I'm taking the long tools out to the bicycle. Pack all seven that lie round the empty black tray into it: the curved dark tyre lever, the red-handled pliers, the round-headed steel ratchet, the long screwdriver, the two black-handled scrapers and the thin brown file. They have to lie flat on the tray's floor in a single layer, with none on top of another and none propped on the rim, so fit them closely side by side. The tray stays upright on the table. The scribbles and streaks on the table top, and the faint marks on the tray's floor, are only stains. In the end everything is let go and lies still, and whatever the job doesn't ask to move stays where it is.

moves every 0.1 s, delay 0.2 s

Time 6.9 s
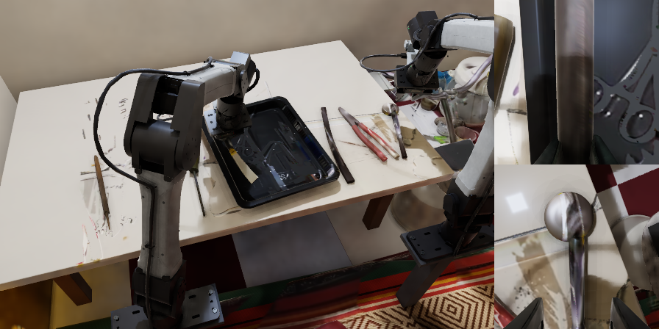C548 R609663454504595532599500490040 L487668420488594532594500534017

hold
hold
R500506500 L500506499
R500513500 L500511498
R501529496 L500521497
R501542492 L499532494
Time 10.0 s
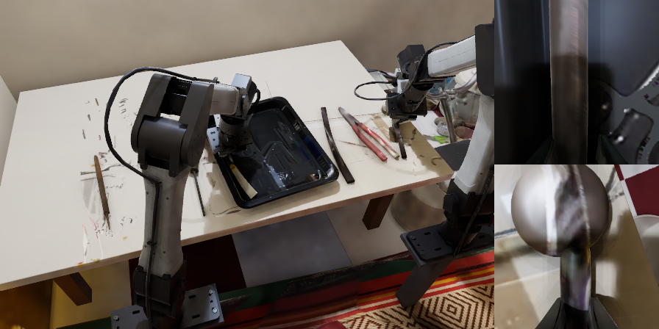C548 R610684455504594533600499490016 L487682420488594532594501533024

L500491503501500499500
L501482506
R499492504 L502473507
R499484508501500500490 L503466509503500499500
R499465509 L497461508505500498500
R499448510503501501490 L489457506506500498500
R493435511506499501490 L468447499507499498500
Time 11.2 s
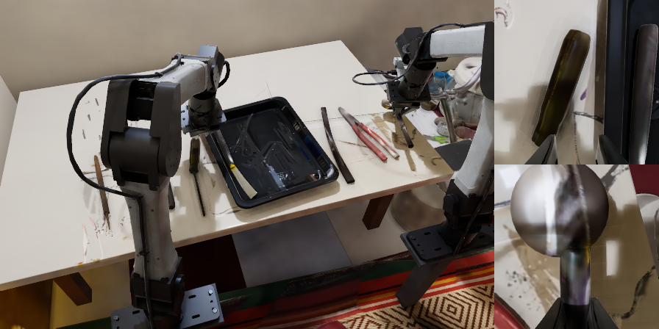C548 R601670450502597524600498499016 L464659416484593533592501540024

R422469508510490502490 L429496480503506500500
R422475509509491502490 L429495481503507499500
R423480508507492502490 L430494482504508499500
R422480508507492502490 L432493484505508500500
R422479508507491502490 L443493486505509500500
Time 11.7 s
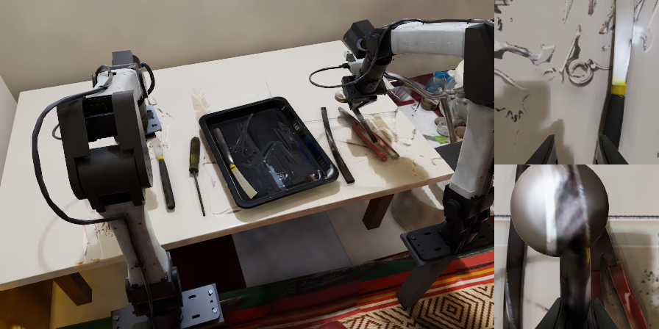C548 R567666448494596526598500522016 L428659406482593532590502544024

R421477509508491503490 L452494490505509500500
R430482509508493503490 L467494497505509499500
R439487509508494503490 L476494503505508499500
R458492510507497503490 L489494509504507499500
R471494511507499503490 L496494511504506499500
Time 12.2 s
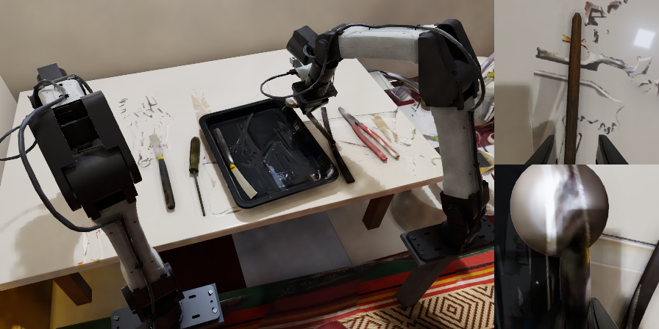C548 R539668447489596525592500539016 L408659398482592534590502543024

R483487513508502503490 L499494511504505499500
R487479515509503504490 L499494510504504499500
R490473517509503505490 L499494510504503499500
R489472516509503505490 L499494510504502499500
R490473516509503505490 L499495507503502499500
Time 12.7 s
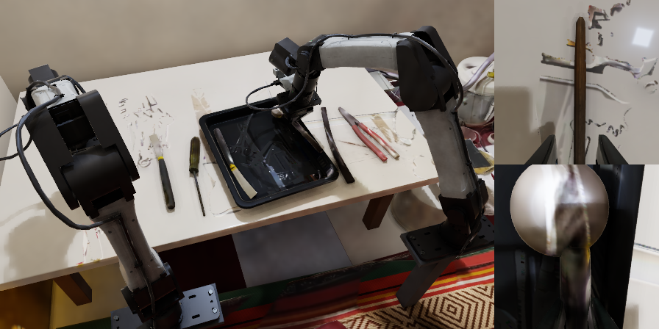C548 R532674445490597523590499543016 L406659399483592535592502539024

R490474515509503505490 L499497505
R492478512507503504490 L499499503
R496484507504502502490
R498488503503501502490
R500493500
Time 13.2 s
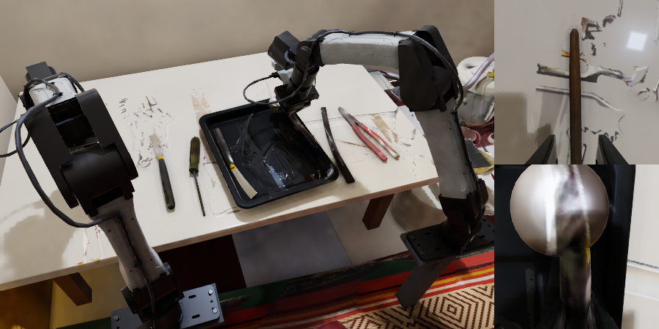C548 R529669449487595530591500541016 L406658401485591538593499537024

R501496499
R501496498
R501496499
R501496499
R501496499
R501497499
R501497499
R501498499
hold
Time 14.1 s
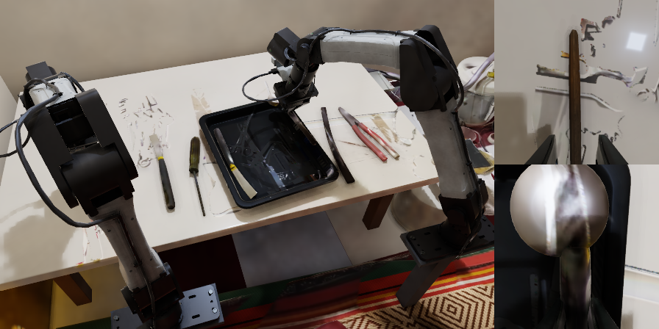C548 R529668450487594531591500540016 L406658401485591538593499537024

R501502499
R501502499
hold
hold
hold
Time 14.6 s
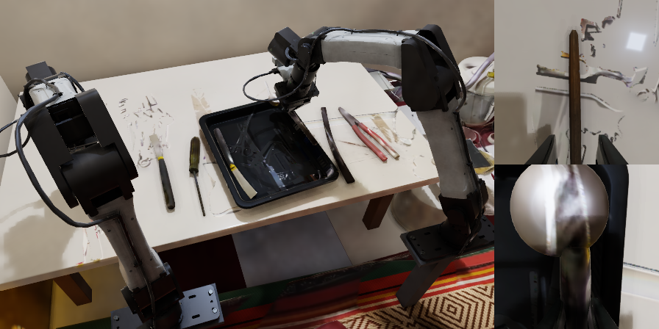C548 R529668449487594531591500540016 L406658401485591538593499537024

R498505499 L500505497500499500513
R497510497 L500511495499499500513
R498520496 L504528490496499498507
R499527494 L508545483493500497500
R500527496 L510558481491500496500
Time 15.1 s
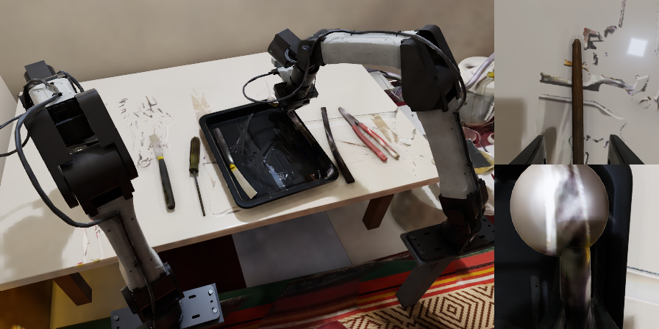C548 R528670449486594532591500541016 L405658402483590541593500538037

R501525497 L509561481490500495500
R501521499 L507554485491500496500
R501521499498501498490 L506546487493500497500
R501522499497501497490 L505534489495500498500
R501524500497501497490 L506528489495500498500
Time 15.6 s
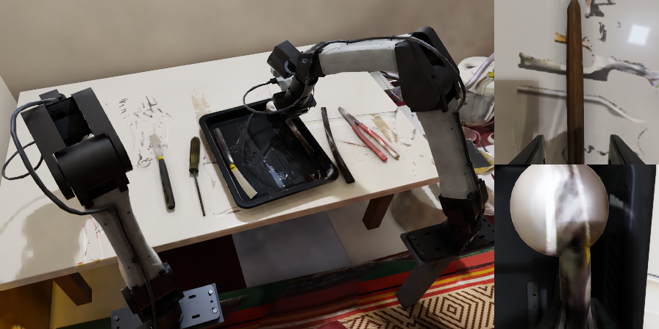C548 R528675449484593533591501541016 L406677400487592536593499538037

R501523499497501497490 L505523490495500498500
R501523499497501497490 L505522490496500498500
R503524498496501496490 L506518490496500499500
R503524498496501496490 L507514488496500499500
R503524498496501496490 L507512488496500499500
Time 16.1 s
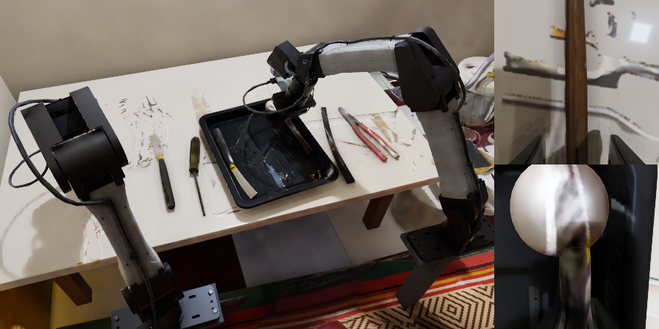C548 R527675449484593533591501541016 L406682401487593535593499538037

R503524498496501496490 L507511489496500498500
R502522498497501497490 L507510489496500498500
R502516498498501498490 L506510490496500498500
R501507499 L505509491496500499500
L504506494
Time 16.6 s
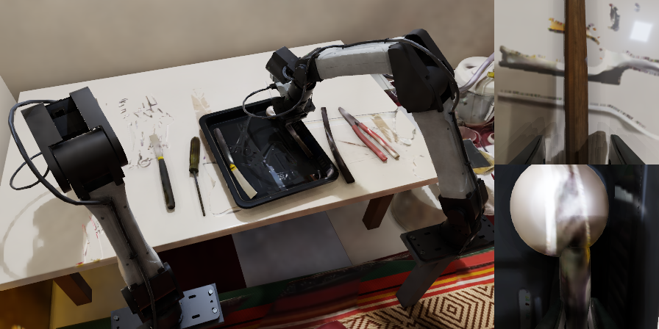C548 R528681448486594531591500541016 L406684399487593534593499538037

L503504496
L502502498
L501501499
hold
hold
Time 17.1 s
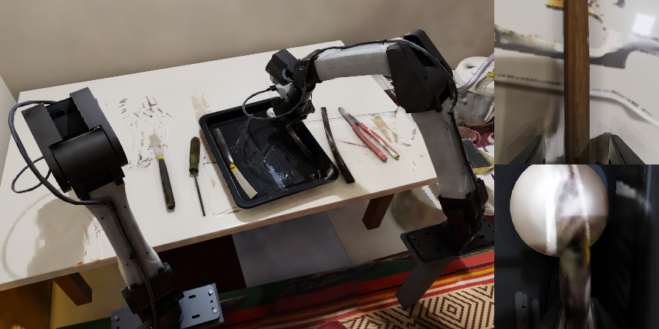C548 R528681448487594531591500540016 L407685398488594532592499538037

hold
hold
hold
R500500500500500500514 L500500500501500500463
R500500500500500499507 L500500500501500500463
R500500500500500499505 L500500500500500500488
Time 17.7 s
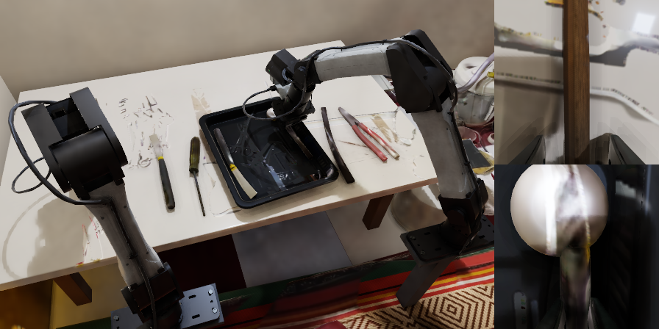C548 R528681449486594531592500540017 L407686397488594531592499538013

R501501498 L500500500500500500489
R501501498 L500499500500500500489
R501501498 L500499500500500500489
hold
R497490502500499501500
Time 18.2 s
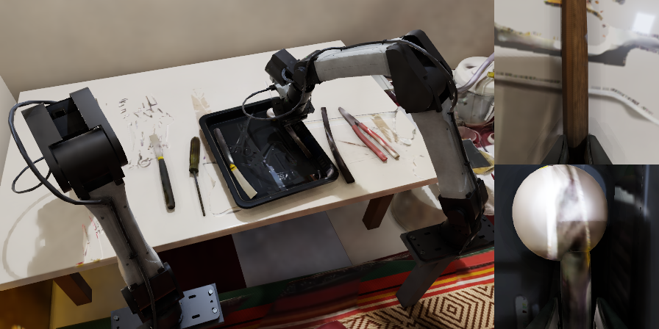C548 R528681449487594532592499540023 L407686397488594531592499538012

R494480505
R493471506 L498491504501500500490
R494469505502499503500 L495483507
R508471500 L497464509
R519467496501498502500 L498447511503500502490
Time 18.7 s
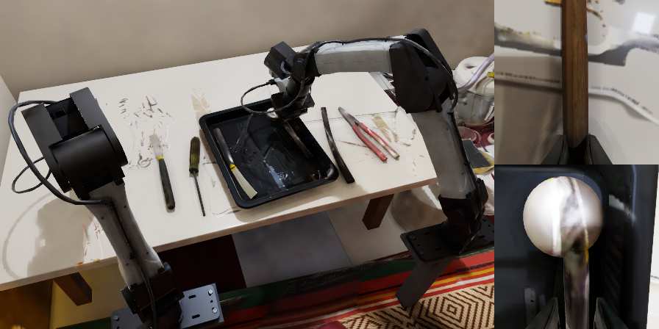C548 R527675449488594531592499540023 L407685396489595529592499538012

R542464492501497502500 L511433515506499504490
R562465488500496501500 L524422519509499506490
R579477489500496501500 L546430528511499506490
R584488489500494501500 L559444533511497506490
R584496486500492501500 L569463532508495503490
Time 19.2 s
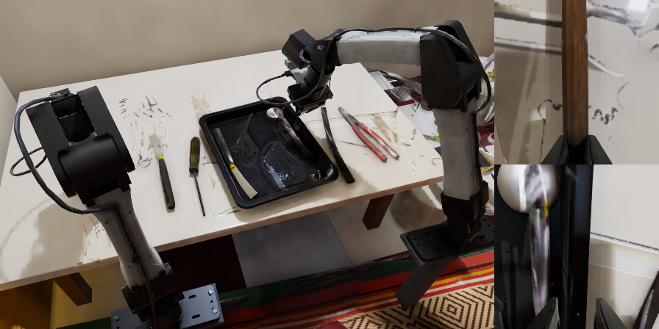C548 R545665445488594531592498540023 L418670396491597525594499535012

R581498484499491501500 L571473529507493502490
R570497485500490502500 L570476528508491502490
R559497487501490502500 L570475529509490502490
R540498489501490502500 L571475531509490502490
R527499491500491502500 L571479532508489501490
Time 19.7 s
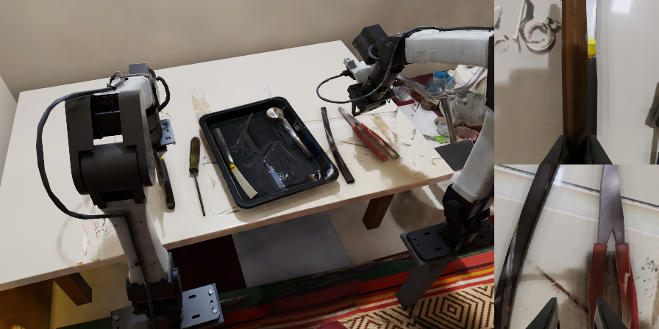C548 R579663440489595530591498541023 L452666405491596525595501531012

R512500494500492503500 L571486531506489500490
R505501495500494503500 L571489529506489500490
R501501495500496502500 L563496528507490500490
R501500495500497502500 L556502526508491500490
R501500496500498502500 L538506521506491500490
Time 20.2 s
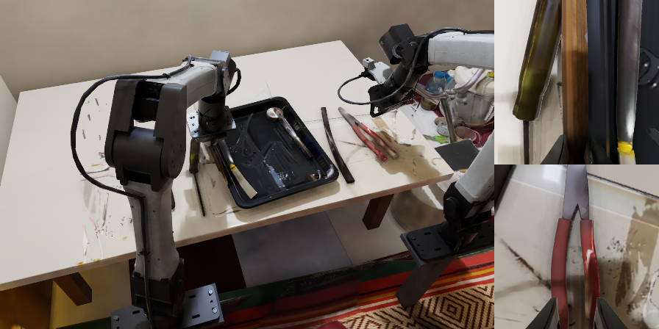C548 R586663439487595529588498547023 L484665414489596526594502533012

R501500496500498503500 L526506518506492500490
R501500498 L513497516507493499490
L507490515508495499490
L504485514508496499490
L504485513507497499490
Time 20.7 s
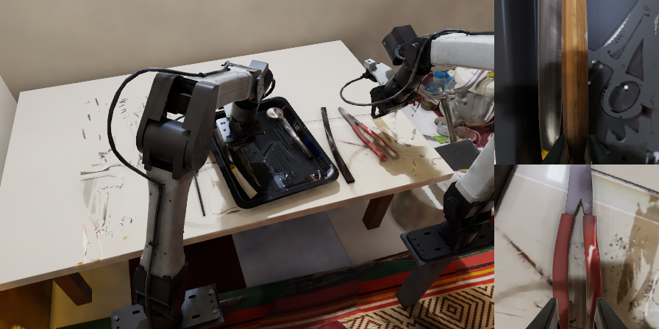C548 R586663438484594529588500548023 L494672416486596525592503538012

L504485512506498499490
L504486512506498499490
L504488510505499500490
L502493506504499500490
L502496503
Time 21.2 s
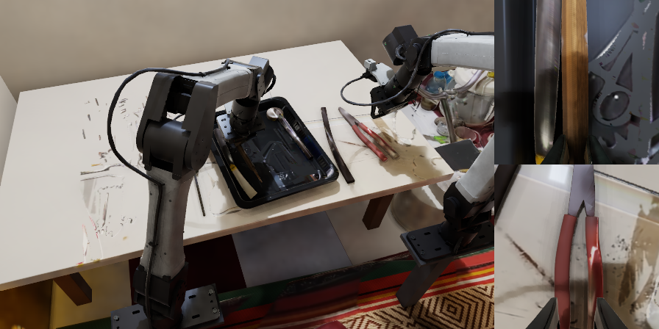C548 R586663438484594529587500549023 L494670419486595529591501540012

L500498501
hold
hold
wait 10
R500506500500500499540 L498504498
R501513500500500499540 L497510497
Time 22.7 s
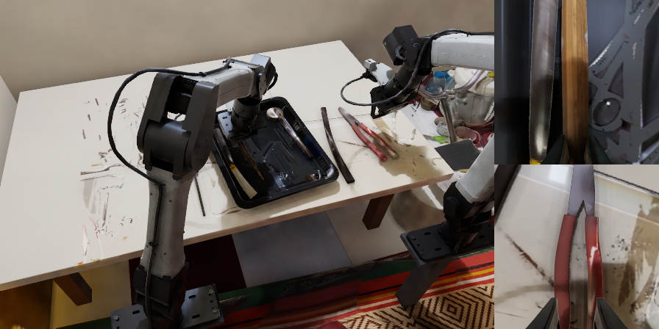C548 R586663438484594529587500549023 L495669420486594531591500541012

R502529497499500499529 L496520494
R503541494498500499512 L495526493
R503545494497501498506 L496524494
R503545495495500498500 L496522496
R502538497495500498500 L497520497497500501490
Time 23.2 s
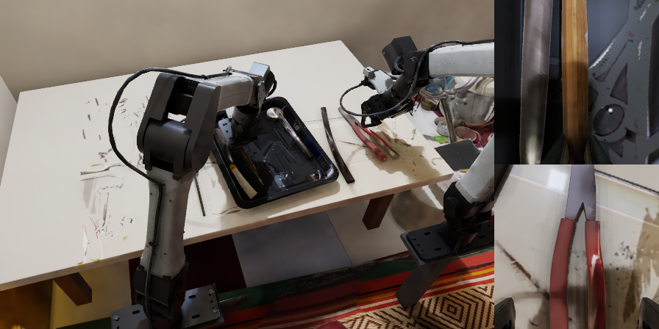C548 R586671438482593533587499548073 L495674420487594533591499541012

R501531497495500498500 L496521496496500501490
R501524498496500498500 L496523495496500501490
R501521499497500498500 L496526495495500502490
R501518497496500498500 L496524494494500502490
R501514496496500498500 L496522494494500502490
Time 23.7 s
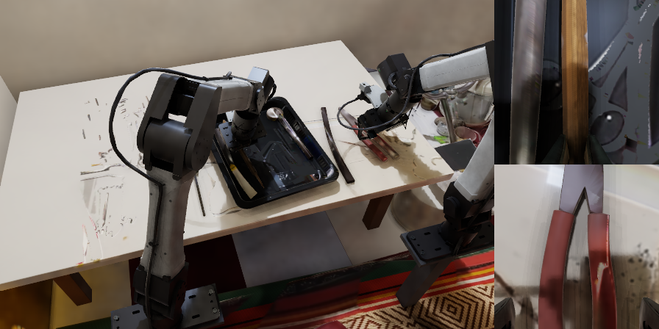C548 R586681438483593532588500548073 L495677420488593535591496541012

R501512497496500498500 L496520494495500502490
R501511497497500498500 L496519494495500502490
R501511497497500498500 L495519494495500502490
R501510497497500498500 L496517494495500502490
R501508497497500499500 L498510496497500501490
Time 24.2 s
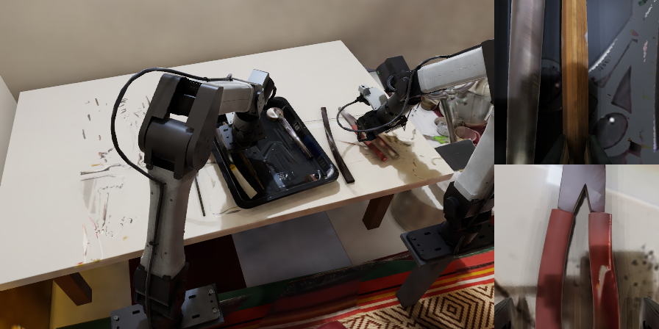C548 R586683438483593531588500548073 L495680420487593533591498541012

R500505498 L499504499
R500502499
hold
hold
hold
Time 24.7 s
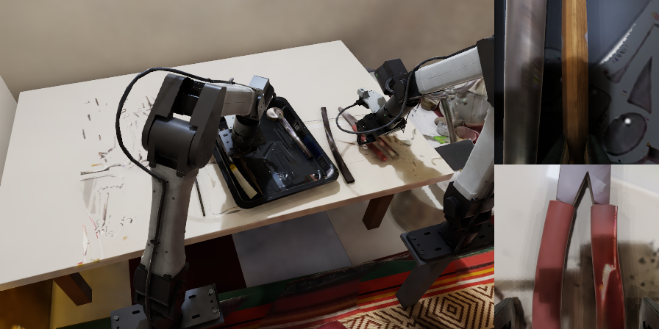C548 R586685438484594529588500548073 L495682419486594531591500541012

R500500500500500500460 L500500500500500500514
R500500500500500500460 L500500500500500500509
R500500500500500500482 L500500500500500500506
R500500500500500500485
R500500500500500500484
R500500500500500500484
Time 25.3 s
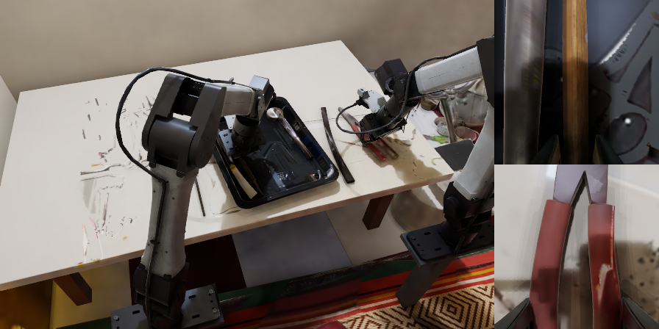C548 R586685438484594529588500548050 L495682419486594531591500541021

hold
L501491503
L502482506501500499500
R499492504 L503474507
R497484508501500500490 L504467510503500498500
R495465508 L499463506503500498500
R493449508503500501490 L495460504504500498500
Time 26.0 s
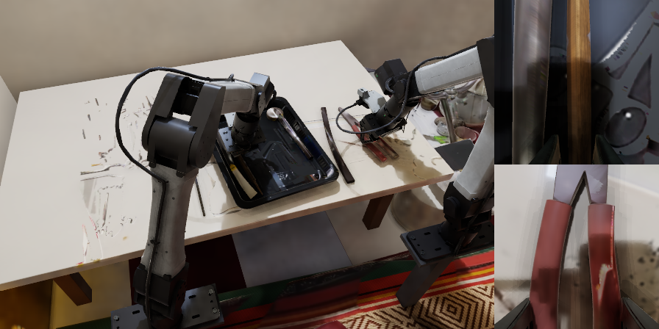C548 R587684437485595527588500548050 L494679418485595528591503541021

R480441503506500502490 L479455496504502498500
R467436501509501503490 L466449491505503497500
R445445495510502504490 L447457482505505497500
R432459490509504505490 L435473474503507498500
R425471486508507505490 L432487471501510499500
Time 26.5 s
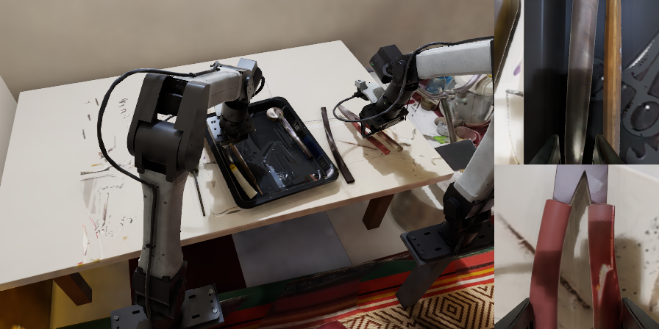C548 R579672432487597522586500551050 L483667415485594530591501541021

R424477484506509505490 L434492471500512499500
R424482485505510504490 L445492475501513499500
R425486484504511504490 L455490480502513499500
R434486487505511504490 L472490487502512499500
R441485491505511504490 L483491491502510498500
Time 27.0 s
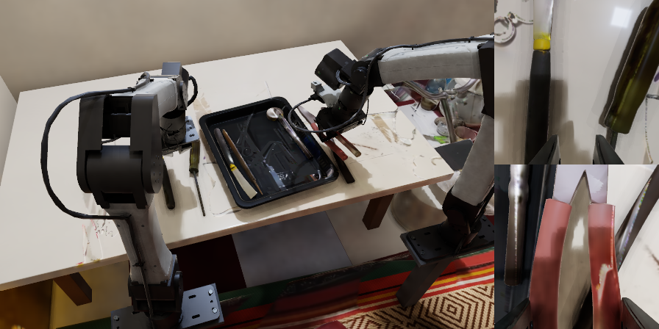C548 R548669421486596524586500552050 L452666404486595529593502537021

R457488497505510504490 L495492497503508498500
R467492501505508505490 L501492499503505498500
R481491504505506504490 L505491501504504498500
R486487507506504504490 L505491501504502498500
R487483509506503505490 L504491500504502498500
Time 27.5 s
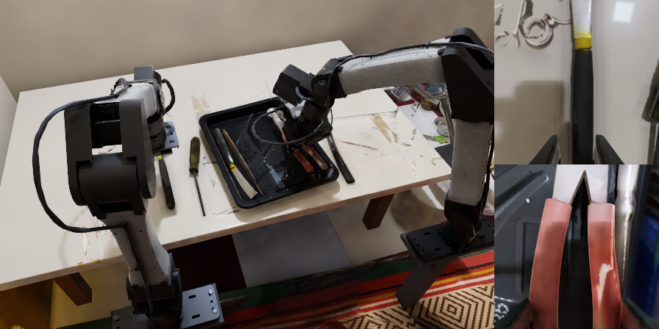C548 R533672415489596524589499546050 L447666402489595529595502530021

R487482509506502505490 L504491500503501499500
R487482509506502505490 L503492501503501499500
R487482508506502505490 L502496501
R490485506505501504490 L501498500
R495491503503501502490
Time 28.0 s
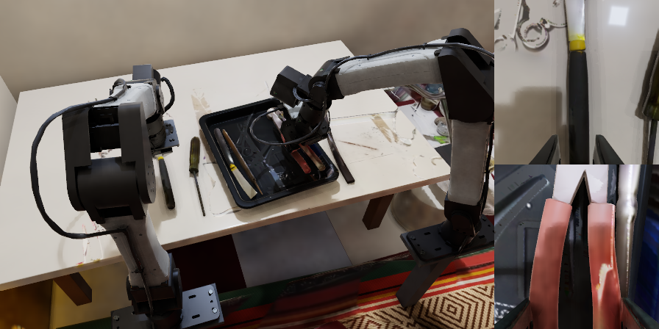C548 R532671416488596527590499544050 L447664402490594532596500529021

R498494502
R499495502
R499496501
R500497500
R500498500
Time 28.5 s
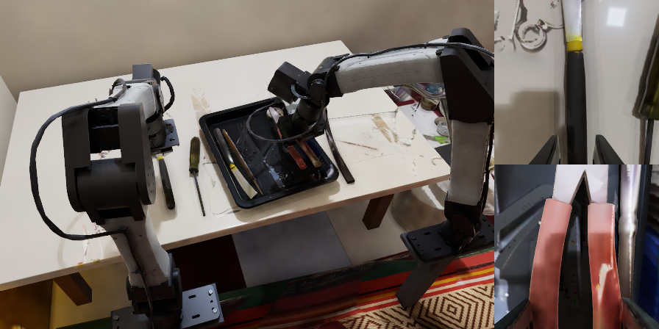C548 R530668418487594530590499543050 L448664402491594533596500529021

hold
hold
R500498500
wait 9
R500504500 L500507500500500500524
R499510500 L500514499500500500524
R500520500 L500528496499500500511
R505531497 L500540494
R509538495497500496490 L501543494497500500500
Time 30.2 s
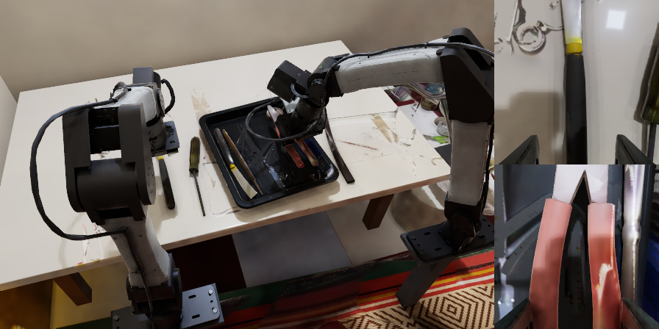C548 R528668419482593532590502543050 L448667402490593535596499529044

R511539494496500494490 L501544495495500499500
R510537495496500494490 L501538497494500499500
R510537495496500494490 L501532497495500499500
R511539494495500493490 L500525498496500499500
R511539494495500492490 L500522498496500500500
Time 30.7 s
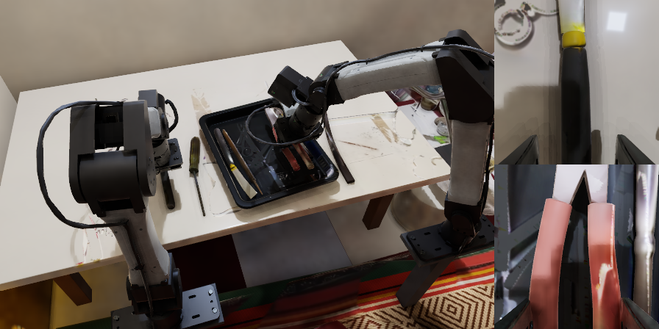C548 R527671420480592534590504543050 L447679402490593536596499529044

R511536494495500493490 L500518497495500500500
R511532494495500493490 L501515497495500499500
R512530493495500493490 L501512497496500499500
R511529493495499493490 L501511497496500499500
R511529493495499493490 L501511497497500500500
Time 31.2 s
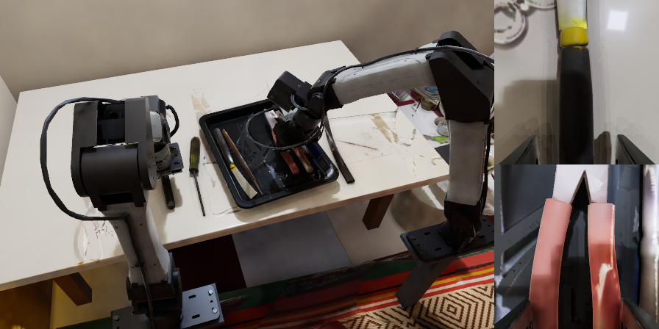C548 R527674420480592534590504543050 L447682402490593535596499529044

R511529493495500493490 L501511497497500500500
R510525494496500494490 L501509498
R506514496498500497490 L501506498
R501504499 L501502500
hold
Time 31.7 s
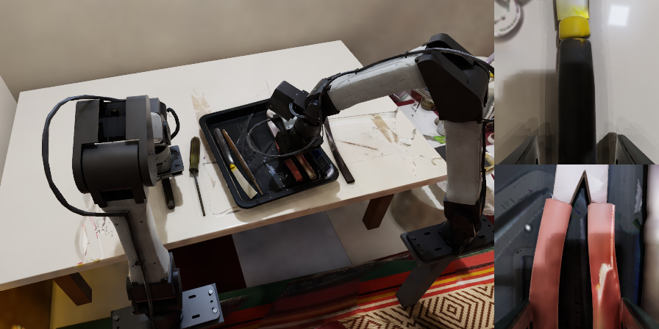C548 R530681418486594530590500543050 L447685402490594533596500529044

hold
hold
R500500499499500500514 L500500500500500500461
R500500499499500500508 L500500500500500500461
L500500500500500500485
L500500500500500500489
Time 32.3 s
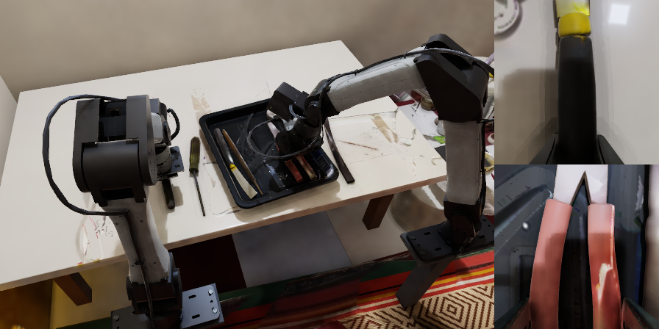C548 R529681418486594530590500543060 L447685402491594533596500529017

L500500500500500500489
L500500500500500500489
hold
R497491502501500501500
R493481505
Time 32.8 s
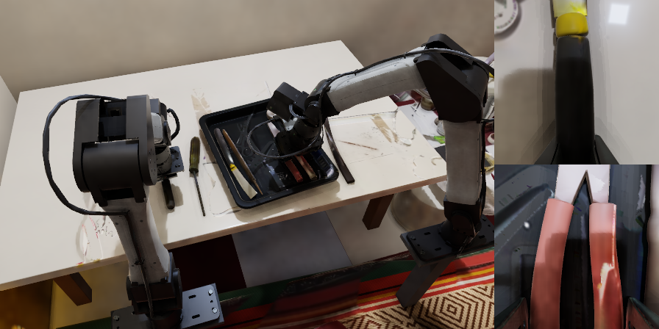C548 R529681418485594530590500543058 L447685402491594533596500529017

R493473505 L499492504
R491467506502500503500 L499484508501500500490
R499467507503501503500 L501466509
R506464509503503504500 L502450510
R521452518505507505500 L515438511505498500490
R534442529507512505500 L528429513508498501490
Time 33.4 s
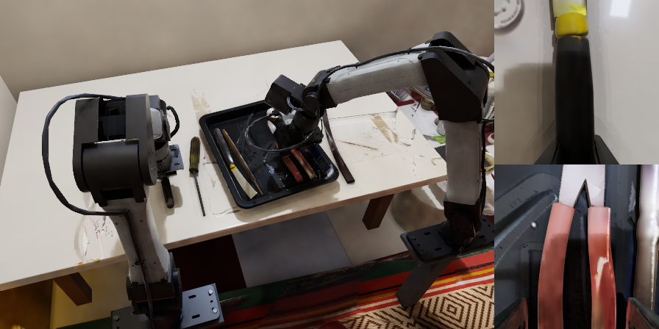C548 R530676417488595528590498543058 L448682399491596526596501529017

R548437541510518506500 L549436520510496501490
R554439548513520506500 L561449524510494501490
R552453546513520504500 L569466524509491501490
R549467540511518502500 L571478523507489500490
R537480528508513500500 L570488521505487500490
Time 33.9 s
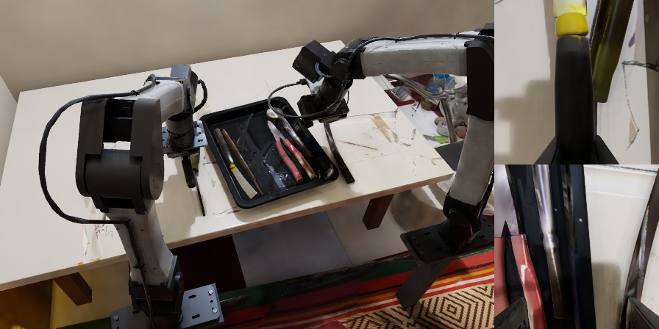C548 R548658431490592538597501524058 L470664404492595529597500526017

R529487520507510500500 L569490520505486500490
R518490511506506500500 L560494520506487500490
R513491506505504500500 L552499520507488500490
R509491504504503499500 L534504515506489501490
R509491504504503500500 L523505512505491501490
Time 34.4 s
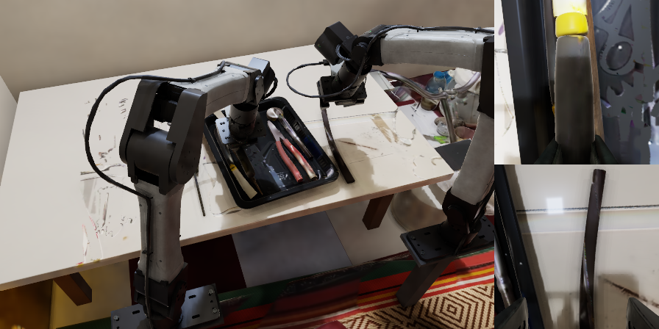C548 R556655438494590543599501514058 L499666409490595528594500533017

R508491504504503500500 L511497510505493501490
R508491503503503500500 L505490511506495500490
R507492503503503500500 L503486511506497500490
R505496502 L503485510506498500490
R503499501 L503486510506499500490
